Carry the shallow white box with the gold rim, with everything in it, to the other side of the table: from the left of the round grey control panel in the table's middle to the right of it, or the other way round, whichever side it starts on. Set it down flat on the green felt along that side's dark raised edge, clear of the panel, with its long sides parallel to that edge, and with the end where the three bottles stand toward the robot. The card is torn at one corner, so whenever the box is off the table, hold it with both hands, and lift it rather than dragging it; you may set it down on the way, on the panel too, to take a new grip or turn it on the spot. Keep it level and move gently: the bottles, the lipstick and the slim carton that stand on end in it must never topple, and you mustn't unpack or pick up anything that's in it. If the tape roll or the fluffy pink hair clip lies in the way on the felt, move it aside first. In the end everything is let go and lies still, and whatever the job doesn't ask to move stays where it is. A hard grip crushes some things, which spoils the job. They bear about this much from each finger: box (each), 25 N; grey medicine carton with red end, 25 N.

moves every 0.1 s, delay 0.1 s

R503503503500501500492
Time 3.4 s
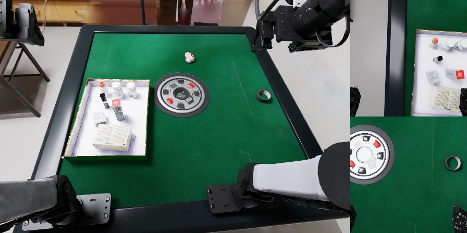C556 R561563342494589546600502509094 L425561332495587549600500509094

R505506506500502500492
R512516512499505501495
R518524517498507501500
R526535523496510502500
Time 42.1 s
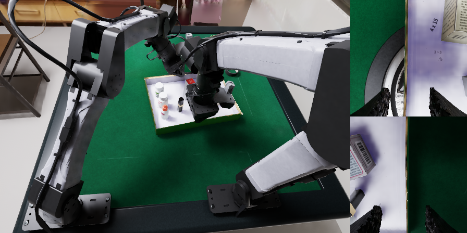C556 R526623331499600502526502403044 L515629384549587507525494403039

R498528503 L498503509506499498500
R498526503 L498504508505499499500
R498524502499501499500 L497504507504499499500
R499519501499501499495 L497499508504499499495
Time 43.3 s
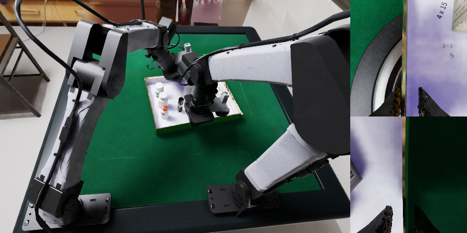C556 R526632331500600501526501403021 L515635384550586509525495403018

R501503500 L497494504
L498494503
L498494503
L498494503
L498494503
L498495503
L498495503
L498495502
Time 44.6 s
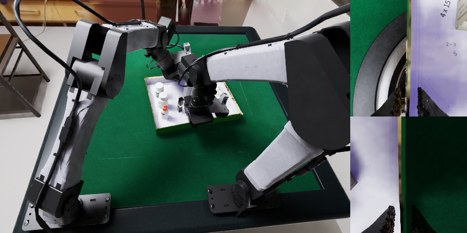C556 R526633331500600500526500403019 L514634385549586510525496403018

L501496500
L501498500
hold
hold
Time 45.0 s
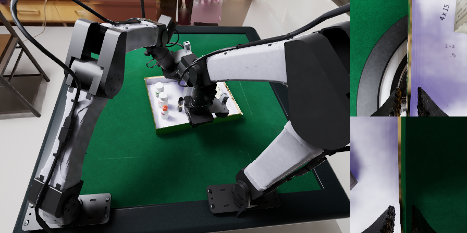C556 R526633331500600500526500403019 L514633385550586510525497403018

hold
hold
R500500500500500500487 L500501499500501500487
R500499500500500500487 L500501499500500500487
R500499500500500500495 L500501499500500500495
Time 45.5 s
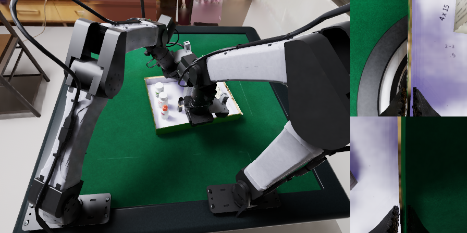C556 R526633330500600500525500403003 L514633386549586511525498403003

L501501497
L501501498
L501501498
L501501498
L501501498
L501501498
L501501498
L500501498
L501501498
L501501498
L501501498
L500501498
R500498499 L500499497
R501497498499500499500 L499497496497500500500
R501492497 L500492496
R502487497 L499487496
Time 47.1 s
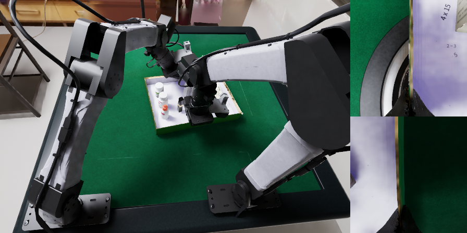C556 R526633330500600500525500403003 L514633386550586511525499403003

R503482497498499499500 L500481498498499500500
R504478497499497500500 L501475500499498500500
R510476499500493500500 L503470502501494499500
R515475500502489500500 L505467505502491499500
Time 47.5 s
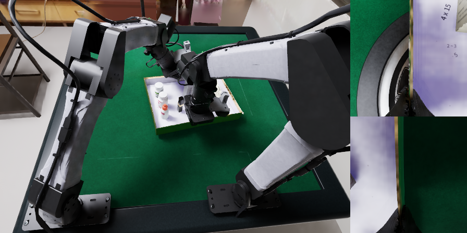C556 R526630329501600497527497404003 L514632384549587509526495404003

R524478501502484501500 L507466505504486498500
R530481500502480501500 L509468504505483498500
R539486499502476500500 L512474500505479498500
R544492499502473500500 L515480499505477498500
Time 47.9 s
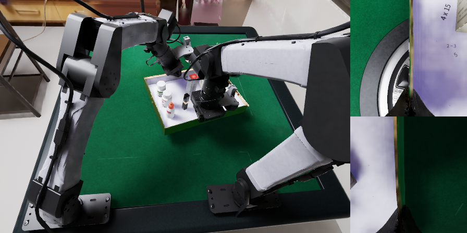C556 R536625331499600498543498410003 L514627383545587517543496410003

R549496499502470500500 L518484496505475498500
R552497500502468500500 L519486494505473498500
R555497503503466500500 L519485492505470498500
R557496506504464500500 L519484491506469498500
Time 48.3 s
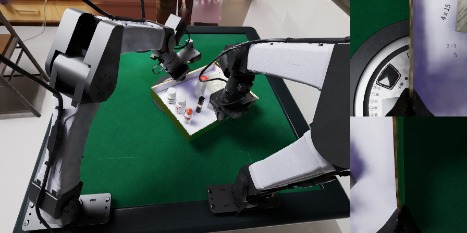C556 R551625330499600496561498420003 L518628376540588525561495421003

R558496509504463500500 L520484489507467499500
R558496511504463500500 L520485487507466499500
R558496515504462499500 L519487486507465500500
R558496520504462499500 L518488485507463500500
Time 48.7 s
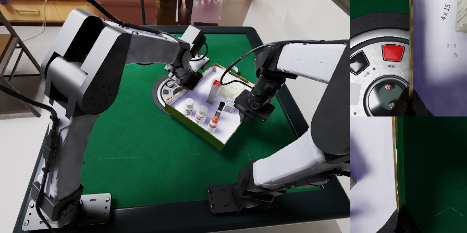C556 R572625331497600496582500442004 L527627365528589535582496443003

R556495523505462499500 L519489484507464501500
R555495523505463499500 L519489481507464502500
R550496524504465499500 L518491480507465503500
R548497525504466499500 L519492481507467504500
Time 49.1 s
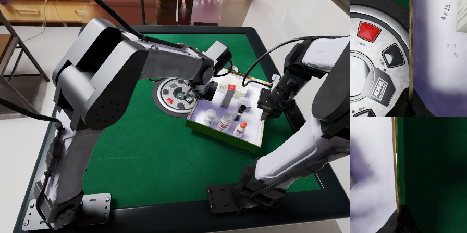C556 R587625335498600496594501466004 L534626356517589543594498467003

R545500524504469499500 L522498484506470504500
R544504521504472499500 L524505484505473504500
R539507519503475499500 L522508485505476504500
R534507519503477498500 L520509486505478504500
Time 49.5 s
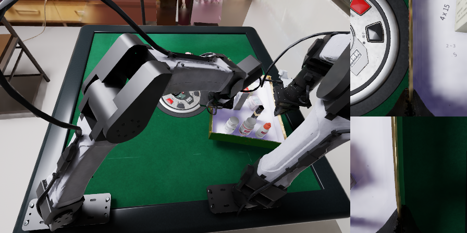C556 R600626340497600496599503490004 L544626348505588547600499491003

R528507518503481498500 L518508491506481504500
R524506516503484498500 L517508494506484504500
R518504513503488498500 L515507498506489503500
R513503510502492499500 L513505502507493503500
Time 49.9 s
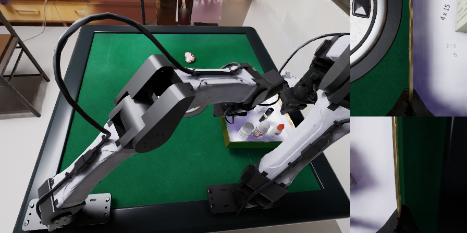C556 R608629343498600497600502505004 L550628343498588547600500505003

R508502508502495499500 L508503505507496503500
R505501507502496500500 L505502507507498503500
R504501505502497500500 L504501508507499503500
R504500505 L504501508507499503500
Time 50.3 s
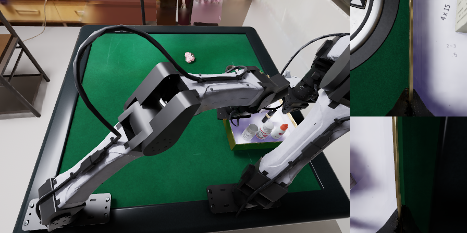C556 R609629344498600497600502508004 L551629342497589546600500508003

R504500505 L504501508507499503500
R504500505 L504501509507499503500
R502501504 L502501508507500503500
R500501503 L500500507506500504500
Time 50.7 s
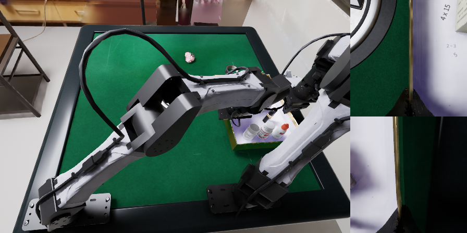C556 R610629345499600499600501509003 L553629343496588548600500509003

R498500501 L498500506505500503500
L499500505503500502500
R498499499 L498500503
R498499498 L498501502
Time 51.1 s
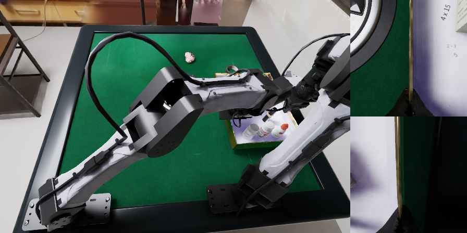C556 R610629346499600500600501510003 L553629343495586551600501509003

R498500498 L498501502
R499499497 L499501502
R499499497 L499502502
R499500497 L499501502
R498500497 L499501501
R499500497 L499501501
R499500497 L499502501
R499500497
R499500497
R499500498
R499500498
R499502498 L501503500
R500504499499501499500 L501505500
R500506499 L501508500
R500509499 L501510500
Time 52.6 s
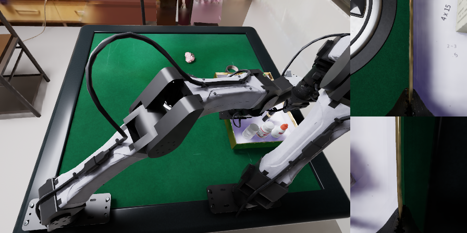C556 R610629346499600500600501510003 L553629344494585552600501509003

R500511498 L500511499
R499513498 L499512499
R498513497 L498512498
R497512497 L498511498
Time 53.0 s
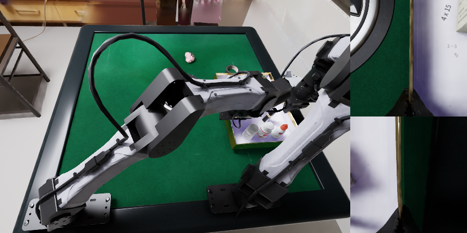C556 R611631346500600500600500509003 L553631344495585552600501509003

R498510497 L498510498
R498509497 L498508498
R498508497 L498507498
R497508497 L498507498
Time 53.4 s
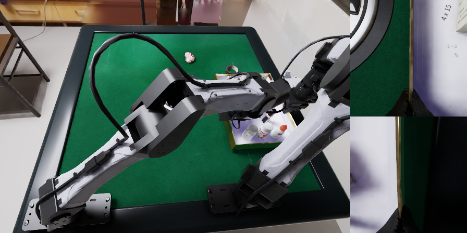C556 R611631346500600500600500509003 L553631344495585552600501509003

R498508497 L498508498
R498508498 L498508499
R499505499 L499506499
R500502500 L499503499
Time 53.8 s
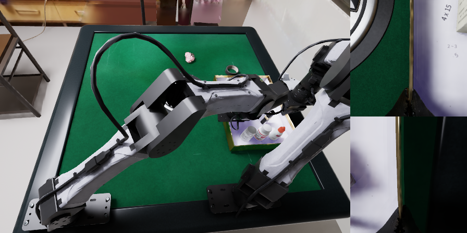C556 R610633345500600500600500509003 L553633344494585552600502508003

hold
hold
hold
hold
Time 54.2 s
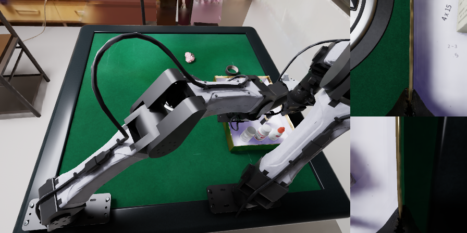C556 R610634345500600499600500509003 L553633344494585552600502508003

R500500500500499501540 L500500499500500500540
R500500500500499501540 L500500499500500500540
R500500501500500501524 L499500499499500501523
R502500503 L497501498
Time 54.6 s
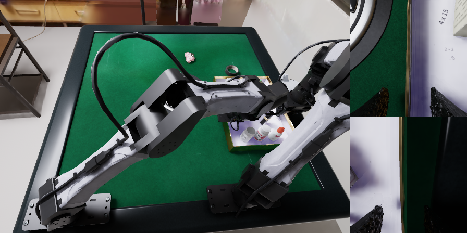C556 R609634344499600498600502509043 L553633344495585553600501508042

R502500504 L497501497
R502499504 L498501497
R503497505 L499501498
R503497505 L499501498
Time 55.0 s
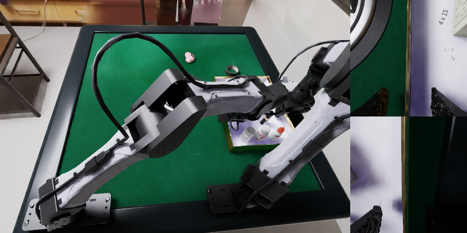C556 R609634344498600497600502508044 L553633344495585553600501508042

R502497505 L499501498
R500499503 L499501498
hold
hold
